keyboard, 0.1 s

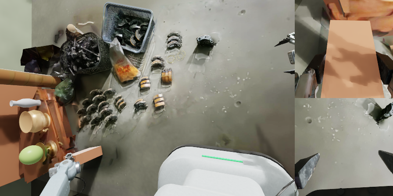R 199 766 151, -50 87 1, -32 -20 93, 101. L -906 783 -405, -70 69 -17, -24 0 97, 65. Camera 991, -41 91 1, 91 41 0

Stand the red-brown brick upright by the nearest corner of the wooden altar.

L> a1 r1 s1 x33
